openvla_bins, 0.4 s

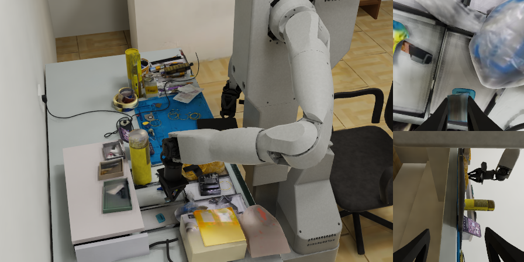R 128 -77 2234, -20 60 -77, 0 -79 -61, 59. L -85 221 1733, -8 82 57, 50 52 -69, 19. Camera 1299, 0 -79 -61

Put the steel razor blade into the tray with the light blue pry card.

128 128 128 128 128 128 168 121 158 140 129 129 128 36
